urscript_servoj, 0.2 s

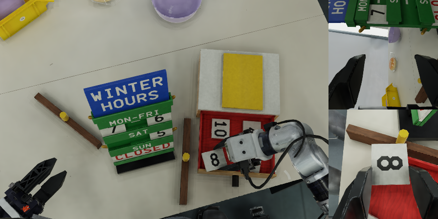R joints -8 -66 0 -17 25 12 76, 212 -153 85, 6 74 -66, 100 -2 6, 41. L joints 13 74 18 -3 2 -57 -15, 249 176 196, 56 -82 -13, -22 0 -98, 58. Camera 77 9 939, 30 -8 -95, -24 -97 0
servoj([-0.1419, -1.1510, -0.0051, -0.3007, 0.4304, 0.2048, 1.3257]) # right
rq_move(128) # right
servoj([0.2210, 1.2893, 0.3064, -0.0557, 0.0414, -0.9993, -0.2631]) # left
rq_move(76) # left

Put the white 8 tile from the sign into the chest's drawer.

servoj([-0.1542, -1.2159, 0.0222, -0.2039, 0.4808, 0.1514, 1.3399]) # right
rq_move(255) # right
servoj([0.2204, 1.2903, 0.3061, -0.0551, 0.0414, -0.9996, -0.2627]) # left
